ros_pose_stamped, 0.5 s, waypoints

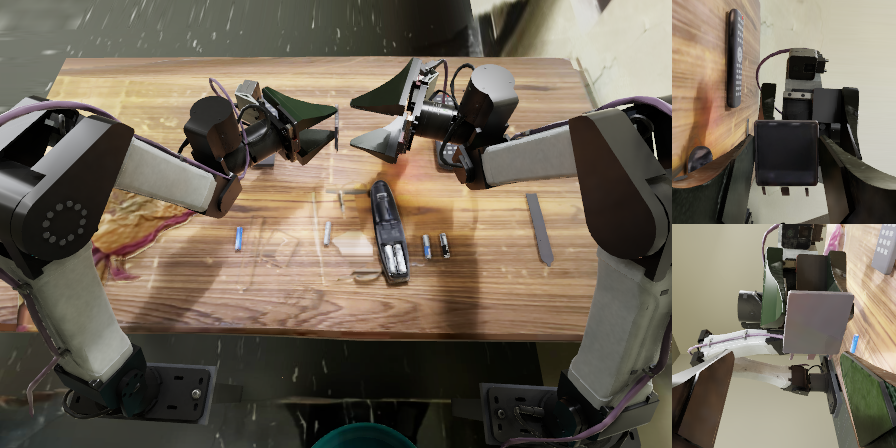R 407 -5 152, 24 97 1, 0 1 -100, 86. L 427 50 126, 67 -74 -7, 6 -4 100, 51. Camera 8 0 594, 44 5 -90, 6 -100 -2
right_pose: {position: {x: 0.4068, y: -0.0045, z: 0.1517}, orientation: {x: -0.699, y: 0.086, z: -0.088, w: 0.704}}
right_gripper: {position: 0.0862}
left_pose: {position: {x: 0.4269, y: 0.0496, z: 0.1259}, orientation: {x: 0.679, y: 0.268, z: 0.241, w: 0.640}}
left_gripper: {position: 0.0514}

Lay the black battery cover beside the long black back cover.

right_pose: {position: {x: 0.4068, y: -0.0045, z: 0.1517}, orientation: {x: -0.699, y: 0.089, z: -0.091, w: 0.703}}
right_gripper: {position: 0.0866}
left_pose: {position: {x: 0.4255, y: 0.0455, z: 0.1506}, orientation: {x: 0.658, y: 0.254, z: 0.258, w: 0.660}}
left_gripper: {position: 0.0107}
